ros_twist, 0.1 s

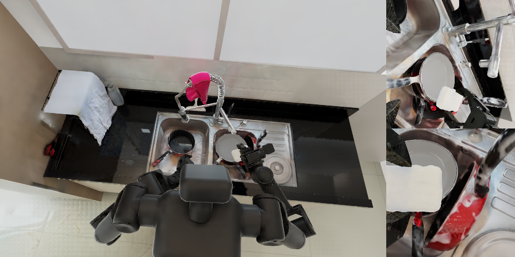R 377 -243 54, 36 4 -93, -83 -44 -34, 66. L 282 -3 145, 63 -53 -57, -64 -76 1, 95. Camera -28 30 1258, 41 2 -91, 8 -100 2

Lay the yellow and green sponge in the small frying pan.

right_twist: {linear: {x: 0.028, y: 0.048, z: -0.019}, angular: {x: -0.01, y: 0.01, z: 0.05}}
right_gripper: {position: 0.026}
left_twist: {linear: {x: 0.000, y: 0.000, z: 0.000}, angular: {x: 0.00, y: 0.00, z: 0.00}}
left_gripper: {position: 0.094}
